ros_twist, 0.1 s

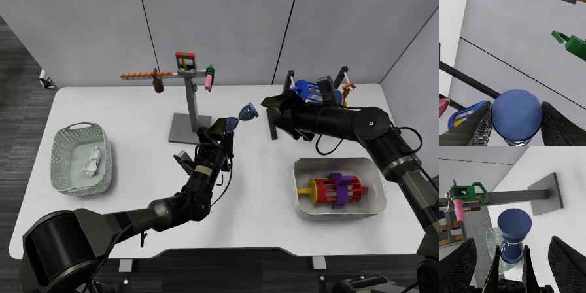R 379 -116 294, 53 67 -52, -24 -47 -85, 62. L 371 -2 235, 93 -34 -13, 27 40 87, 41. Camera -1 11 857, 46 0 -89, -1 -100 0

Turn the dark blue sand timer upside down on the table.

right_twist: {linear: {x: 0.000, y: 0.000, z: 0.000}, angular: {x: 0.00, y: 0.00, z: 0.00}}
right_gripper: {position: 0.063}
left_twist: {linear: {x: -0.007, y: -0.027, z: 0.009}, angular: {x: -0.13, y: 0.00, z: 0.00}}
left_gripper: {position: 0.000}
